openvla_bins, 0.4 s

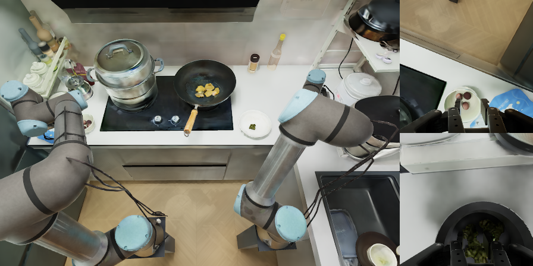R 586 -105 1244, 22 48 85, -7 88 -48, 35. L -627 -49 1036, -1 30 95, -92 36 -12, 34. Camera 1067, 0 -50 -87

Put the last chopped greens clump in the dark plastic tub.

96 120 85 127 128 128 151 128 128 128 128 128 128 99
